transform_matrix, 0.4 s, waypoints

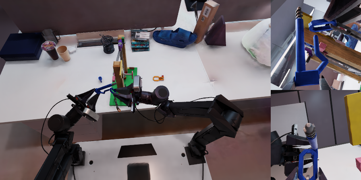R 208 73 276, 15 96 25, 98 -11 -16, 22. L 219 165 269, 66 -72 24, -15 -43 -89, 28. Camera -145 8 863, 52 -3 -85, -8 -100 -2
right matrix: 0.122 0.982 0.145 0.208 -0.273 -0.108 0.956 0.073 0.954 -0.156 0.255 0.276; gripper: 0.022
left matrix: -0.740 -0.150 0.656 0.219 -0.547 -0.434 -0.716 0.165 0.392 -0.888 0.239 0.269; gripper: 0.028

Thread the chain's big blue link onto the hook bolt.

right matrix: 0.118 0.979 0.164 0.212 -0.282 -0.125 0.951 0.074 0.952 -0.158 0.262 0.277; gripper: 0.000
left matrix: -0.740 -0.149 0.655 0.219 -0.546 -0.435 -0.716 0.165 0.392 -0.888 0.240 0.269; gripper: 0.000
